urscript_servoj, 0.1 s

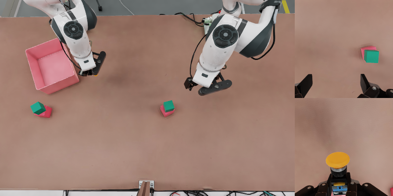R joints 8 -5 24 -137 -6 125 -36, 390 -309 197, -3 -18 -98, 96 -29 3, 29. L joints -22 8 -7 -107 4 114 -47, 530 260 300, 3 4 -100, 28 -96 -3, 89. Camera 855 32 1062, -33 -2 -94, 0 100 -2
servoj([0.1477, -0.0818, 0.4199, -2.3990, -0.1106, 2.1890, -0.6331]) # right
rq_move(172) # right
servoj([-0.3925, 0.1480, -0.1211, -1.8629, 0.0709, 1.9913, -0.8129]) # left
rq_move(0) # left

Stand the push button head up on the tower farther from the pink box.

servoj([0.1650, 0.0336, 0.4160, -2.3204, 0.1120, 2.3964, -0.9844]) # right
rq_move(255) # right
servoj([-0.3796, 0.1427, -0.1224, -1.8730, 0.0149, 1.9946, -0.7604]) # left
